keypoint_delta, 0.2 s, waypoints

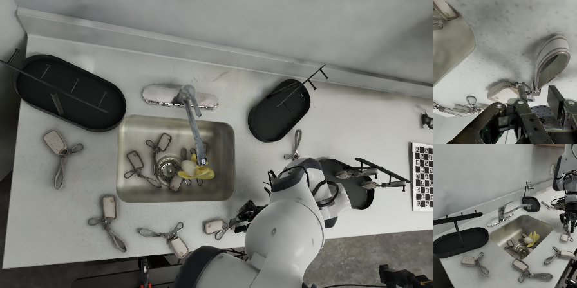R 387 839 -108, -62 73 -28, 60 22 -77, 30. Camera 1018, 35 92 17, 93 -36 0

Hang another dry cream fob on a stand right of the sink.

R500502501498499500498501501
